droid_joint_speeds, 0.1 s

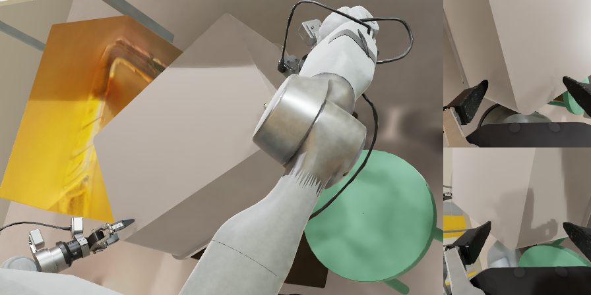R joints 12 80 -106 37 105 -31 -62, 491 44 -215, -33 68 -66, 57 -41 -71, 100. L joints 141 -40 -59 -102 -92 18 20, 172 437 -225, 56 -32 -77, 37 -73 57, 100. Camera 198 -528 710, 17 61 -78, 23 -79 -57

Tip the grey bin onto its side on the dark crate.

[0.08, -0.06, 0.07, 0.35, 0.11, 0.01, 0.30, 0.00, -0.01, 0.00, -0.01, -0.17, -0.06, 0.01, -0.17, 0.00]
